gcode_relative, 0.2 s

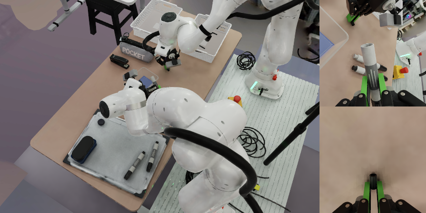R 484 -160 16, 0 0 -100, 66 75 0, 13. L 415 78 132, -19 -84 -51, -61 -30 73, 19. Camera 50 710 1151, 26 -46 -85, -87 -49 0

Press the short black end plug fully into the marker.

T1 G91 G1 X-0.2 Y-0.1 Z9.9 A0.0 B0.0 C0.1 S0.2
T2 G91 G1 X0.0 Y0.0 Z0.0 A0.0 B0.0 C0.0 S0.0
